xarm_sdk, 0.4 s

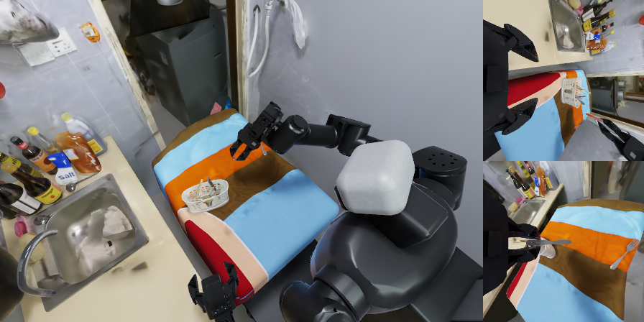R 525 31 248, 25 35 -90, -88 -31 -37, 16. L 263 338 179, 77 -21 -60, -27 -96 -1, 92. Camera 84 341 1032, 44 -34 -83, -61 -79 0
right.set_servo_cartesian([525.4, 30.7, 247.5, -157.9, 13.3, -65.0])
right.set_gripper_position(146)
left.set_servo_cartesian([263.1, 337.8, 178.9, -178.8, -53.2, -16.4])
left.set_gripper_position(850)

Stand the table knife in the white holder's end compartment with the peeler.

right.set_servo_cartesian([525.4, 90.4, 302.2, -169.1, 32.2, -85.4])
right.set_gripper_position(0)
